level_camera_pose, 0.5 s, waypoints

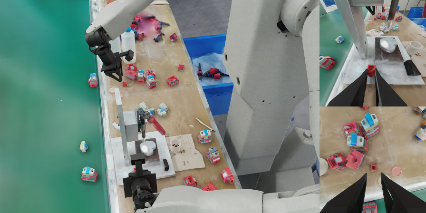R -168 977 1160, 39 92 -2, -7 0 -100, 33. L -72 988 680, -16 47 87, 98 1 18, 18. Camera 1027, 0 71 71, 100 0 0
R458744540539592498493500400033 L482747420484547587598501518018

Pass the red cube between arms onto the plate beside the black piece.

R457743539537593497493500400034 L482748420483548586598500519031
